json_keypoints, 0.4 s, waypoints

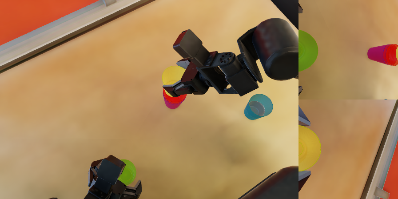R 401 -161 202, 55 33 -77, 51 -86 0, 74. L 266 82 96, 32 -56 -76, -86 -50 0, 107. Camera 167 53 868, 30 -17 -94, -50 -86 0
{"right": {"points": [335.2, -200.7, 294.4, 377.7, -121.0, 202.5, 425.3, -201.8, 202.3]}, "left": {"points": [227.0, 148.7, 187.9, 211.1, 49.9, 96.3, 320.5, 113.7, 96.1]}}

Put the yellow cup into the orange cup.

{"right": {"points": [331.6, -207.1, 293.6, 377.2, -132.4, 201.7, 419.1, -203.8, 201.7]}, "left": {"points": [226.8, 148.5, 187.9, 211.0, 49.8, 96.3, 320.4, 113.6, 96.1]}}
